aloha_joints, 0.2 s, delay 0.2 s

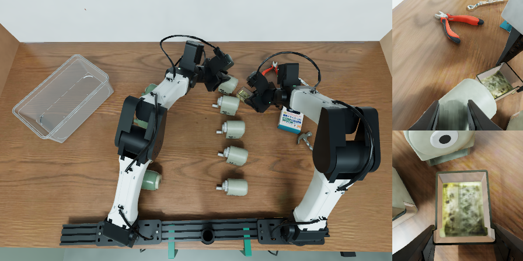R joints 1 123 75 -15 -27 -38, 473 -171 33, 41 45 -79, 71 -70 -3, 47. L joints -22 143 109 -9 41 29, 535 -73 90, 29 -80 -52, -94 -35 2, 25. Camera 57 31 795, 35 1 -94, 0 -100 -1
[-0.391, 2.491, 1.904, -0.166, 0.711, 0.508, 0.27, 0.014, 2.138, 1.301, -0.266, -0.465, -0.661, 0.50]

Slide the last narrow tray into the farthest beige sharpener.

[-0.390, 2.521, 1.885, -0.183, 0.688, 0.514, 0.27, 0.036, 2.164, 1.308, -0.238, -0.455, -0.623, 0.38]
